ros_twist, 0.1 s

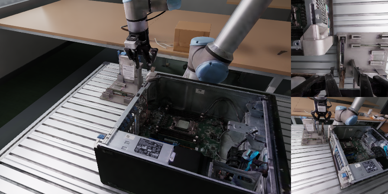R 190 -216 165, -15 6 -99, -2 -100 -6, 45. Camera 960 83 604, -76 -28 -59, -35 94 1

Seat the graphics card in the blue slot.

twist: {linear: {x: -0.011, y: 0.021, z: -0.178}, angular: {x: 0.00, y: 0.00, z: 0.00}}
gripper: {position: 0.045}
